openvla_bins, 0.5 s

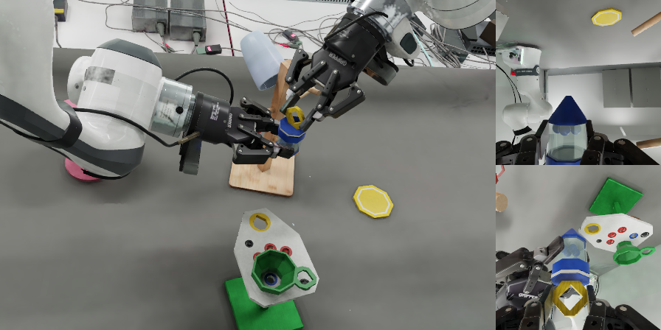R 79 -80 657, -60 78 16, 68 61 -41, 38. L 67 -42 704, 94 25 24, 4 -76 65, 41. Camera 787, 14 -64 -75

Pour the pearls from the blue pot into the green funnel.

130 118 116 128 128 128 0 128 128 128 129 128 128 3
